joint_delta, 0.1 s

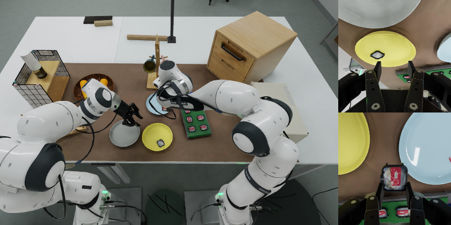R joints 20 11 17 -113 -8 123 -50, 464 -27 112, -1 -4 -100, 100 6 -1, 37. L joints -7 -15 -12 -148 -53 121 -60, 365 139 117, -14 -62 -77, 98 -21 -1, 48. Camera -156 -12 1037, 53 -2 -85, -1 -100 2

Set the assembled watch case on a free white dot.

R470485488471521535430463 L492556495546525477543501
